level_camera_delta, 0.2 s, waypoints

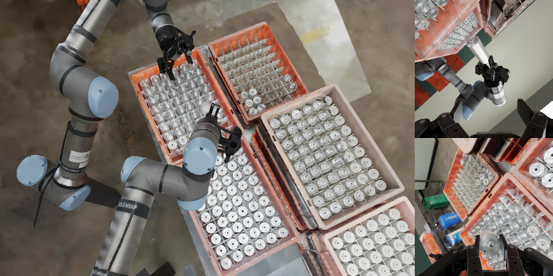R 14 880 352, 10 77 63, -31 63 -71, 35. L -84 839 493, 35 -6 -94, 69 -66 30, 88. Camera 1265, 0 95 30, 100 0 0

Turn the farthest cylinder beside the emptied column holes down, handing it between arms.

R511518512480499495465 L499500502
